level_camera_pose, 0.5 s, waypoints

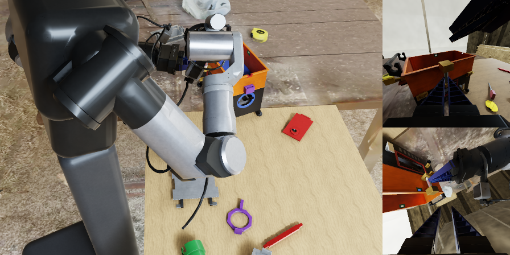R 29 632 959, -11 57 82, -91 -39 15, 29. L 36 727 976, 99 1 -12, -12 0 -99, 9. Camera 895, 0 73 69, 100 0 0
R507658490489557582409461515029 L509682494599501488488500401009

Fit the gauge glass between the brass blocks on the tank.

L509683494599501488488500401000
